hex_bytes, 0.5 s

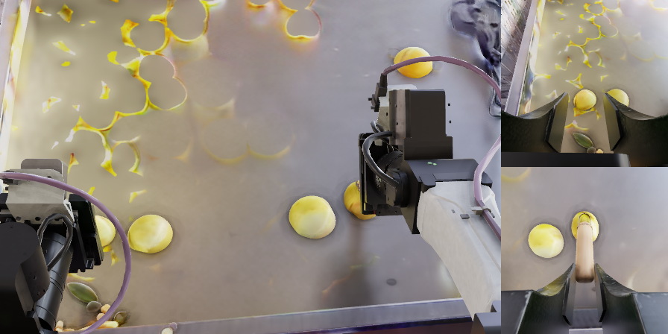R 184 753 480, -4 78 63, 100 0 6, 23. L -211 703 421, 0 22 98, 100 0 0, 47. Camera 852, 1 82 57, 100 -2 0

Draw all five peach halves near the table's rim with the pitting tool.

8B980A7257F4A417FAFFF80080080080080080073C
